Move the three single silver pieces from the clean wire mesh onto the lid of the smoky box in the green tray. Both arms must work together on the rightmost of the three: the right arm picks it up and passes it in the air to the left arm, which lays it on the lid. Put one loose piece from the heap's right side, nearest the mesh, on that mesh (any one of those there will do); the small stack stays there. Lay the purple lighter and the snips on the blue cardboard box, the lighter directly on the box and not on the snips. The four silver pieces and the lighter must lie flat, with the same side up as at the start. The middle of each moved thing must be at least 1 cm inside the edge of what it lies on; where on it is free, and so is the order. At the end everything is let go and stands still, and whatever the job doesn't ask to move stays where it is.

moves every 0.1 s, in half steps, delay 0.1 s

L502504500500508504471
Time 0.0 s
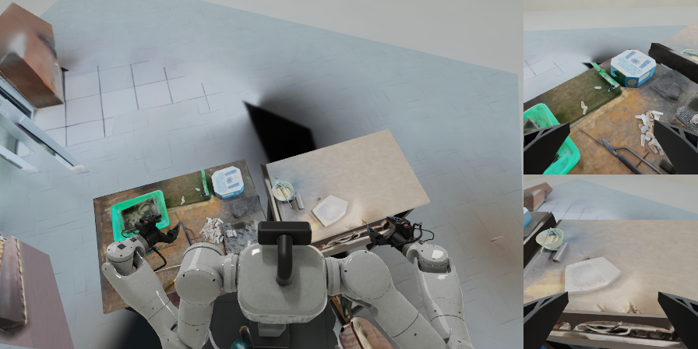C560 R609791363466557575592504539089e610722245 L410790366533558574592499460090e440773263

L504510500499516506471
L508522501499534514484e433466486
L510530501498550522500e407450487
L512540497493560528500
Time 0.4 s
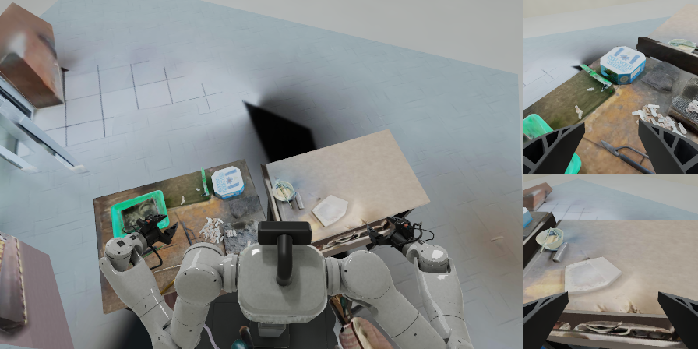C560 R609791363466557575592504539089e610722245 L411793367541560568582507444061e433769263

L514542501495566530500
L514540503497566530500e401442533
L514536505497566528500e400432537
L514542497493568529500
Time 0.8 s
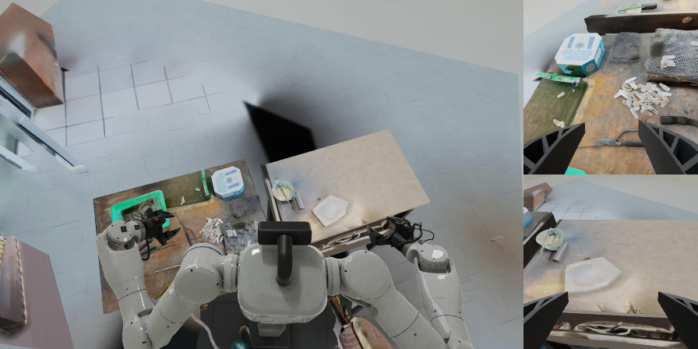C560 R609791363466557575592504539089e610722245 L415801367554572544544520413061e414759268

L514542501495566532500
L513538507497566530500e428432566
L514536505497568530500e427418574
L510540499495568532500
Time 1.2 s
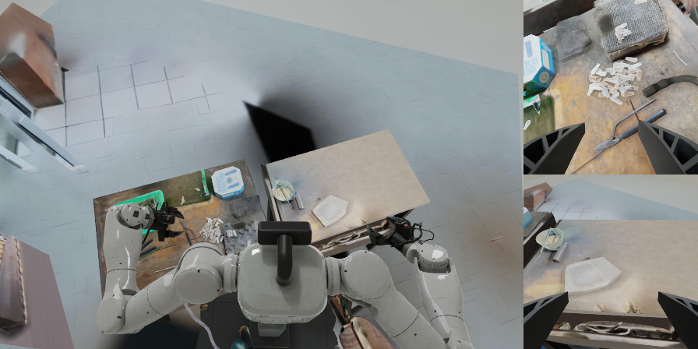C560 R609791363466557575592504539089e610722245 L418810368552584516492523403061e398747280

L510538501497566530500
L507536507499568530500e461412597
L507534509499568530500e475442592
L495528506499562532500
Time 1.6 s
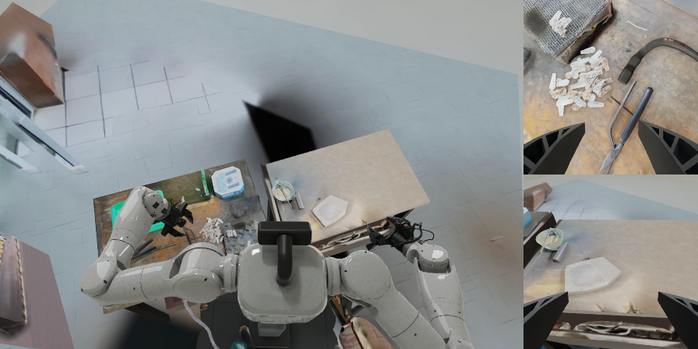C560 R609791363466557575592504539089e610722245 L421820366534594491443513419061e390735297

L508522519504556524500
L518524520503542514500
L517526514501528508500e511520529
L509522509502514504500e500496522
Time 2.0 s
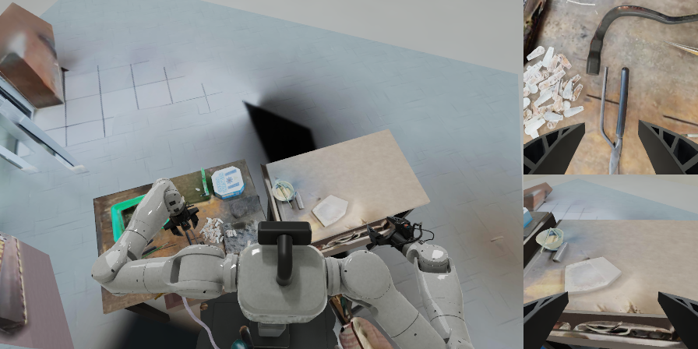C560 R609791363466557575592504539089e610722245 L421826367513597482416501445061e392741305

L497518506
L496510504
hold
hold
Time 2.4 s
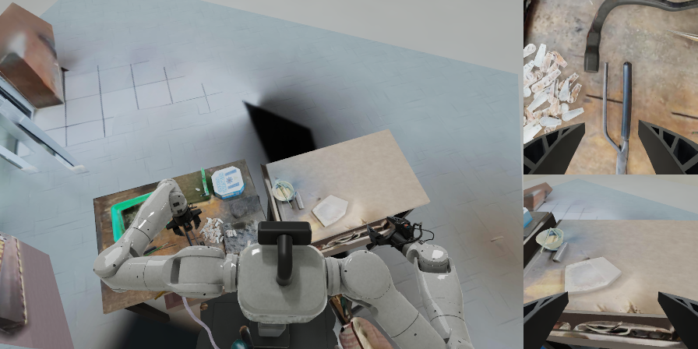C560 R609791363466557575592504539089e610722245 L422829368510598482414499449061e392741308

hold
L500502500500500500486
L498504500500500500486
L496506500500500500493
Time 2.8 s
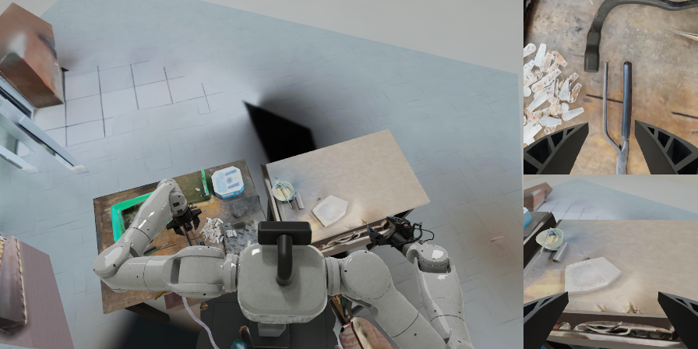C560 R609791363466557575592504539089e610722245 L421829368510598482414499449051e392741308

L496508498e493480509
L498508498e491476511
L488500501
L492502503502502500500
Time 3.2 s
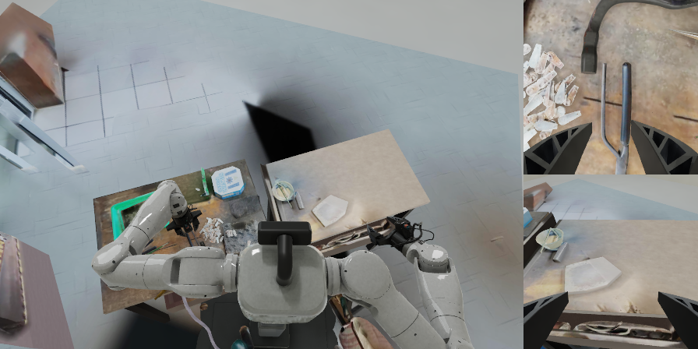C560 R609791363466557575592504539089e610722245 L421831367511598481414500449047e392738309

L494506501
L494508497
L498508498
L498508498e497490508
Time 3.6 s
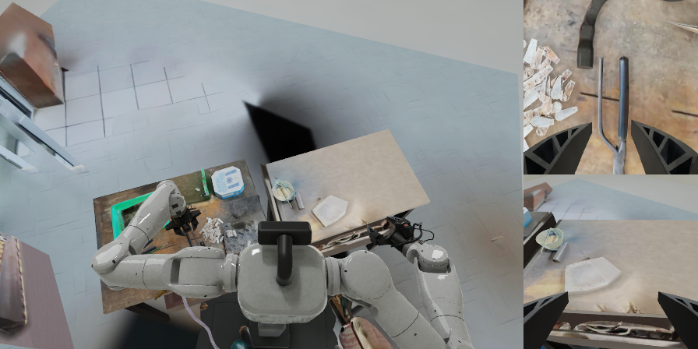C560 R609791363466557575592504539089e610722245 L420832368510598482413500450047e392738309

L498506498e497488510
L492502503
L496504504
L500506502500502500500
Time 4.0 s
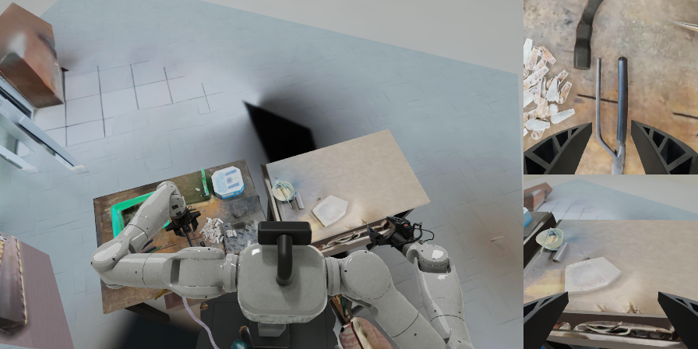C560 R609791363466557575592504539089e610722245 L420833368510598482413500450047e391737310

L502508500
L500508500
L500506500
L500506500e499492508
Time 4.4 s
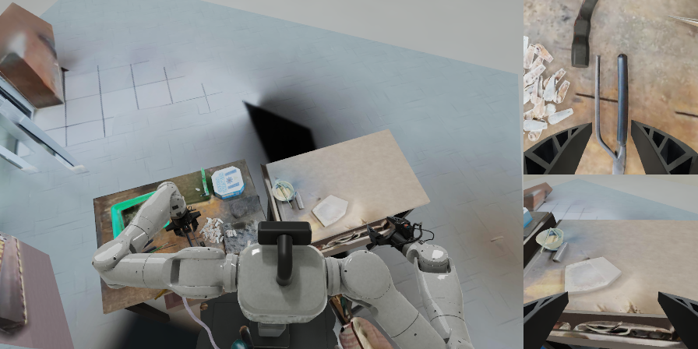C560 R609791363466557575592504539089e610722245 L420834368510598482413500451047e392738310

L500506498e499492508
L494502503
L496502504
L500504502
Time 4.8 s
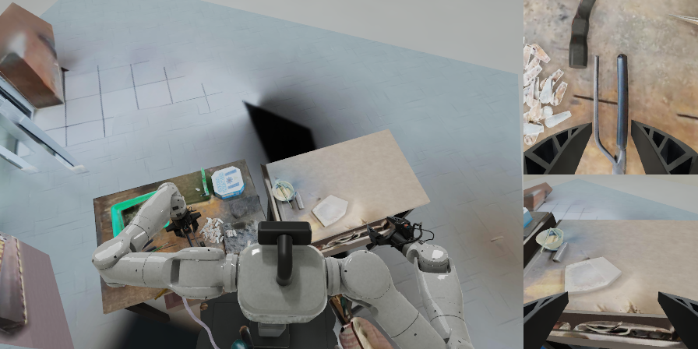C560 R609791363466557575592504539089e610722245 L420836367510598482413500451047e392737311

L502504500
L500506500
L500506500
L502506500
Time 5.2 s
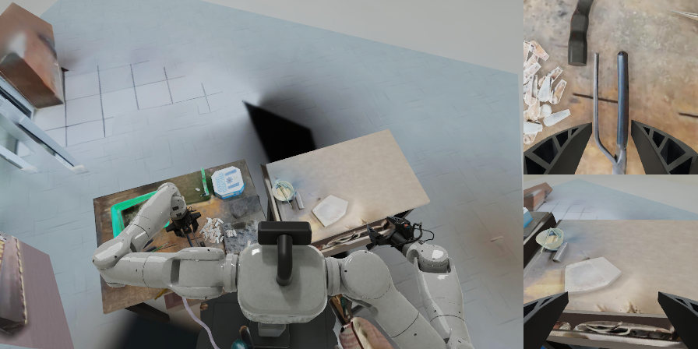C560 R609791363466557575592504539089e610722245 L420836368510598482413500451047e392737311

L502506498
L500506498
L500506498
L500506498e499494508
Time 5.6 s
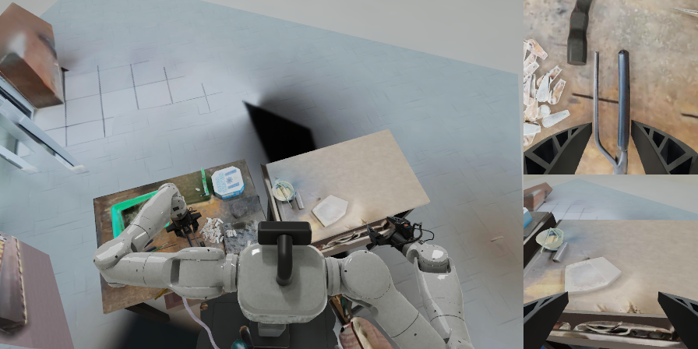C560 R609791363466557575592504539089e610722245 L420837368510598482413500451047e392738312

L500506498e499494508
L500500500
hold
L500498500
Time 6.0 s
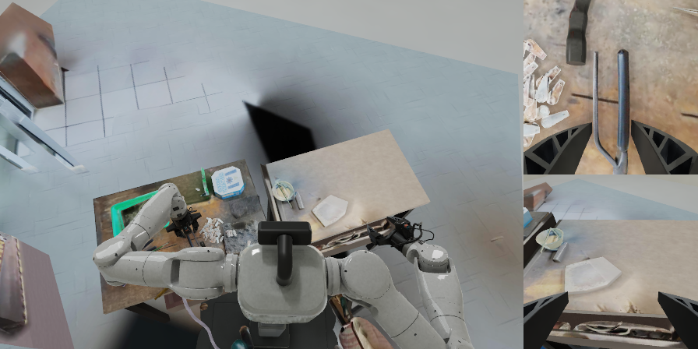C560 R609791363466557575592504539089e610722245 L420837368510598482413500451047e392737312

hold
L498498500500500500460
L498498500500500500460
L498498500500500500468
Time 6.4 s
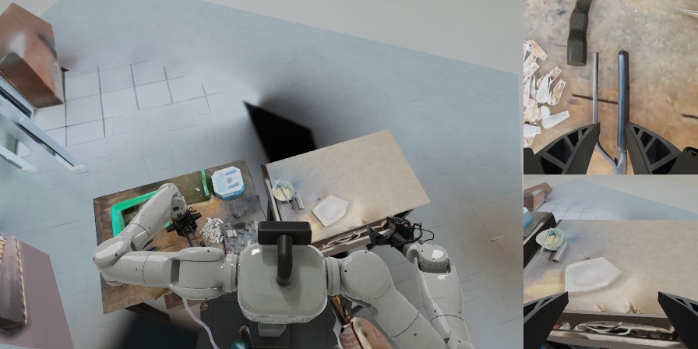C560 R609791363466557575592504539089e610722245 L420837368510598482413500451032e392737312

L500498500500500500469
L500498500500500500469
L500498500500500500469
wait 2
L498486502
L498472500
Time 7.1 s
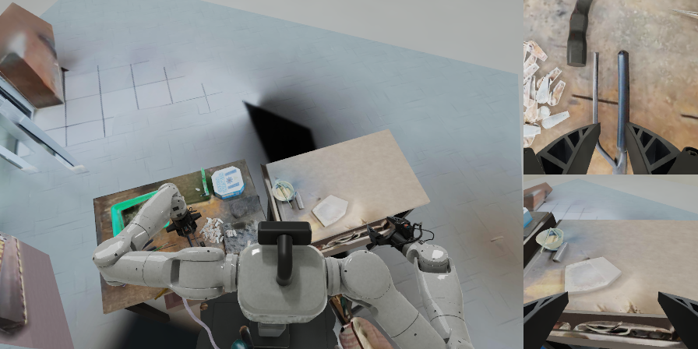C560 R609791363466557575592504539089e610722245 L420837367511598481413500451031e391736312

L501440508502488500490
L503412512502476502490
L518412548502460502490
L535424578502446500490
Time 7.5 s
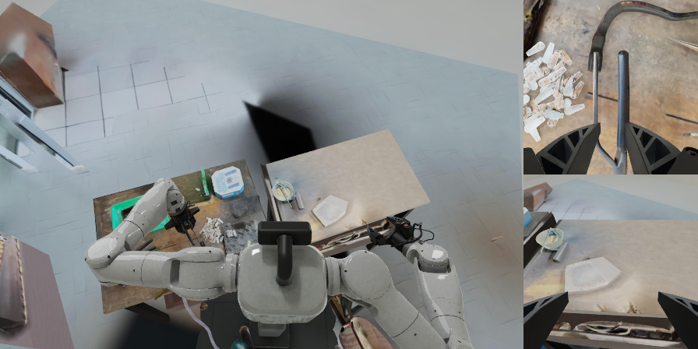C560 R609791363466557575592504539089e610722245 L421824369512598482421499439031e390731312

L557456602504442498490
L562484612504442498490
L572496615502442496490
L569496617502442498490
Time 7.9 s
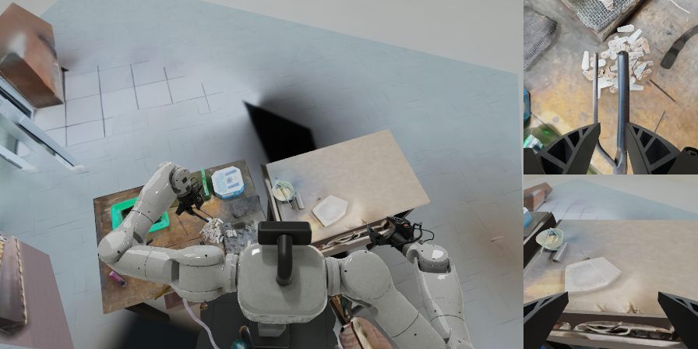C560 R609791363466557575592504539089e610722245 L430817388517598490455499411031e395739321

L569496617502442498490e554524583
L572496615502442496490e556510584
L565492617502444498490
L566494615502444500490
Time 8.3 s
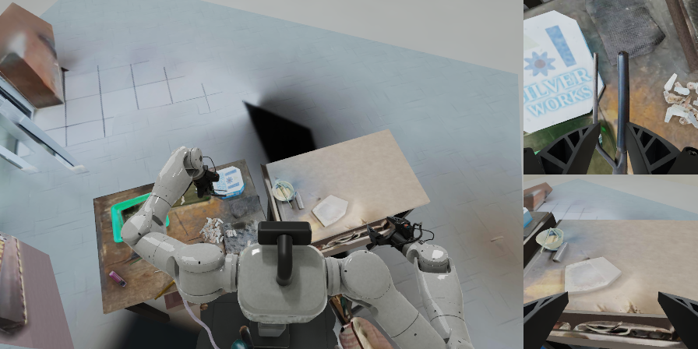C560 R609791363466557575592504539089e610722245 L443817411520598499499499400031e407745337

L563504602502448500490
L558512590502454498490
L539530558500468498490
L527542533500480498490e536504523
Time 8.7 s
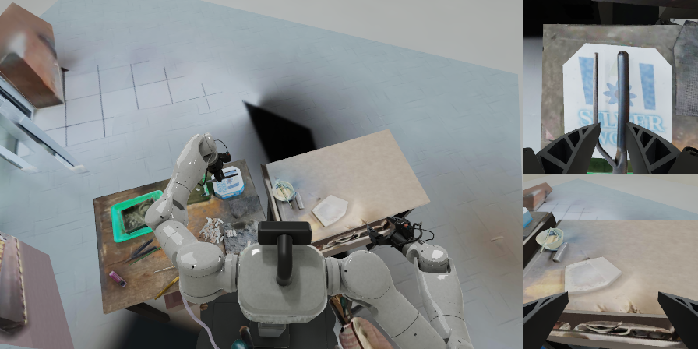C560 R609791363466557575592504539089e610722245 L453819431519598507535500406031e421748350

L511536511500488500490e515500509
L502522502
L502510502
L504506498
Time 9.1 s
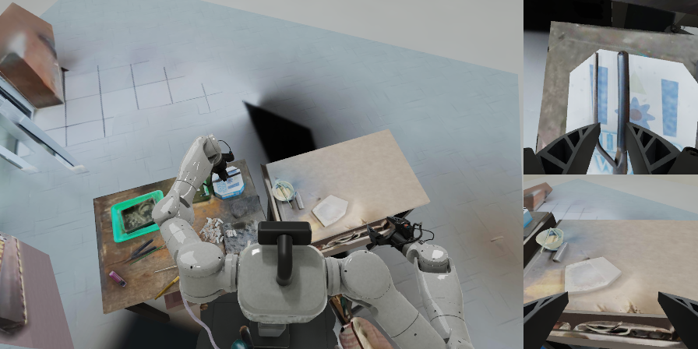C560 R609791363466557575592504539089e610722245 L455825434518598509542500409031e425748352

L502504498
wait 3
L502502500500500500514
L502502500500500500511
L502500500500500500508
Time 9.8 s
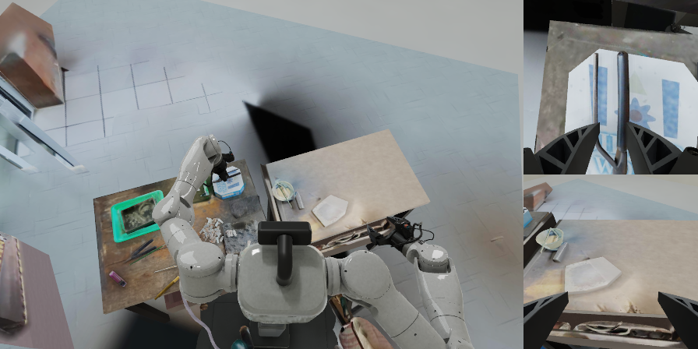C560 R609791363466557575592504539089e610722245 L455825434518598509542500409037e425749352

hold
hold
hold
L500486498
L500472498
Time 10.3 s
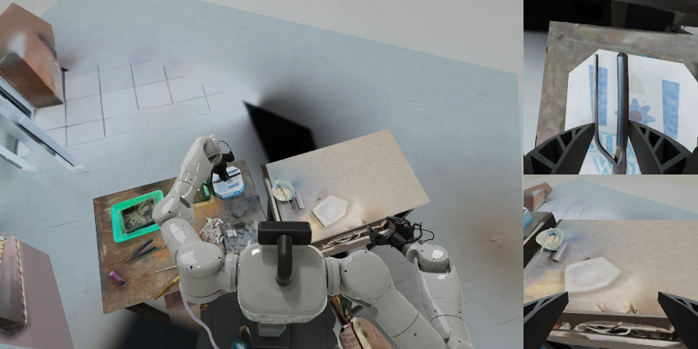C560 R609791363466557575592504539089e610722245 L456825434518598508542500409042e424748352

L493462463501512492500
L491458427499522484500
L476480393498530478500
L478496375499536472500
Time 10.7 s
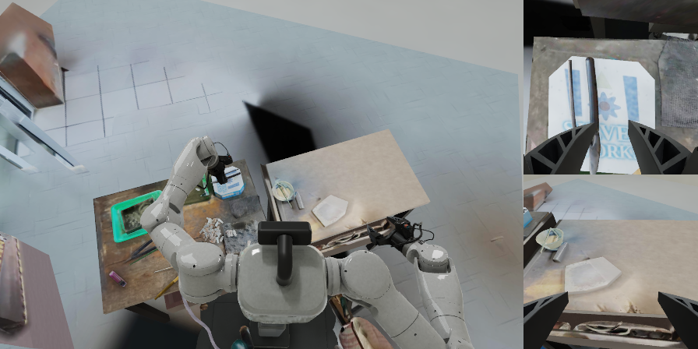C560 R609791363466557575592504539089e610722245 L457817424529596506530497405042e415747345

L472508365497536472469
L474510365497538472469e432474411
L476510365497538472483e441466420
L472508367497538472500
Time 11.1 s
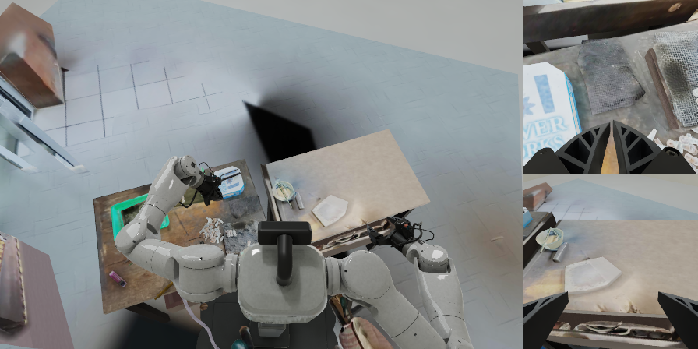C560 R609791363466557575592504539089e610722245 L454816397551586494499493400012e400745327

L476510369497538472500
L478514369496536474500
L484536390496534476500
L484558410496532478500
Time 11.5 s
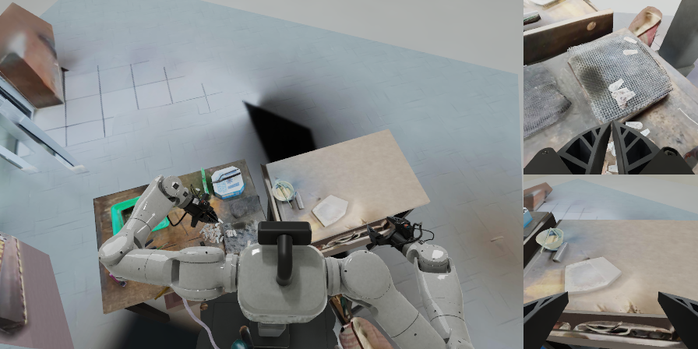C560 R609791363466557575592504539089e610722245 L451818372564573477469497405011e394741316

L495566449496522482500
L500566480497514488500
L504546498499506494500e519522528
L504526502e508500523
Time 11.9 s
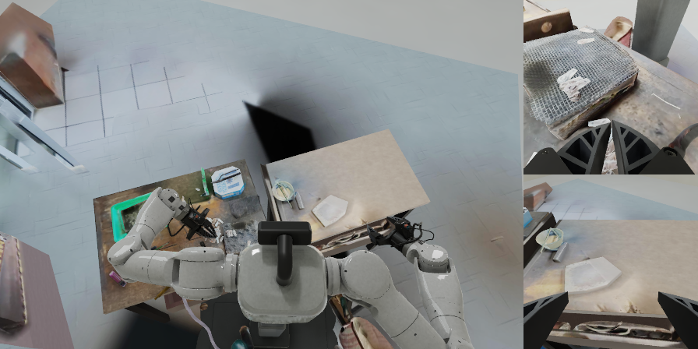C560 R609791363466557575592504539089e610722245 L449831362568565465455500411011e398747317

L497508506
L498502504
hold
hold
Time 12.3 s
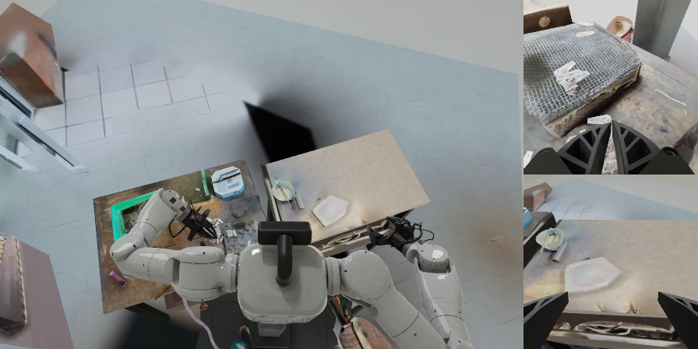C560 R609791363466557575592504539089e610722245 L450833362568565465455499411011e398747319

hold
L504500502
L506502503
L508502501
L508502501
L508502501e497486514
L506502501e497484514
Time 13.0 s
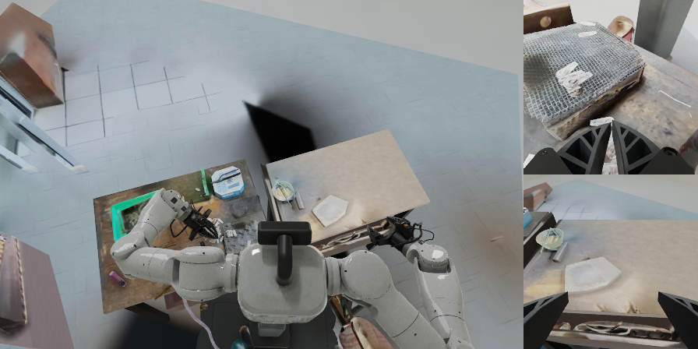C560 R609791363466557575592504539089e610722245 L451834362568564465455500411011e399748320

L500500502
L504500502
L506502501
L506502501
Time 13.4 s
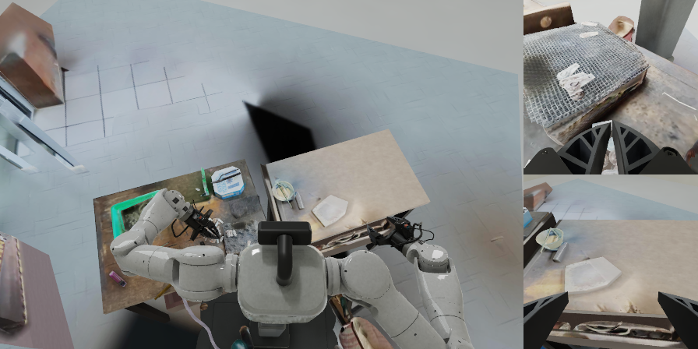C560 R609791363466557575592504539089e610722245 L452834363568565465455500411011e398746321

L508502501e499490510
L506502501e499488512
L500502500
L500504502
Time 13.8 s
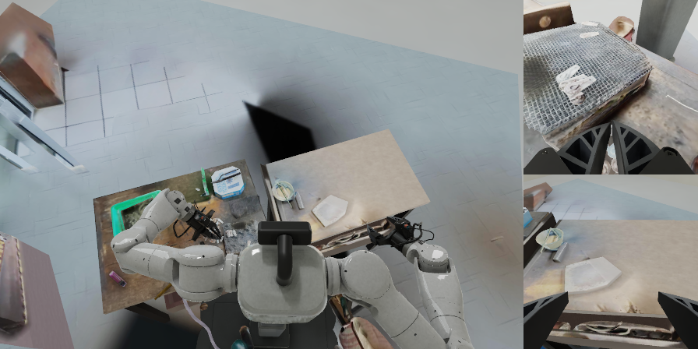C560 R609791363466557575592504539089e610722245 L454835363568565465455499411011e398745323

L500506500
L502506500
L504506500
L502504500
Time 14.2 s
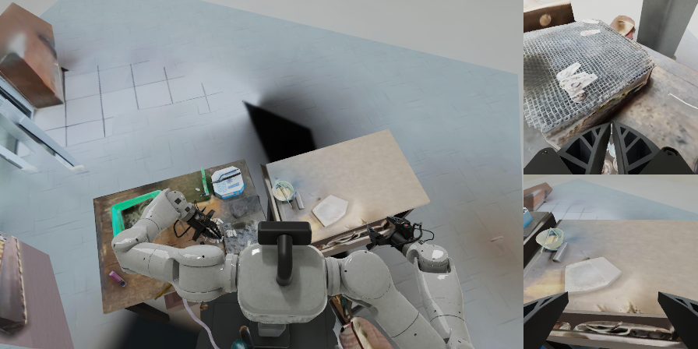C560 R609791363466557575592504539089e610722245 L454835363568565465455500411011e399745323

L500504498e499492510
L500506498e499490512
L496504502
L496502504
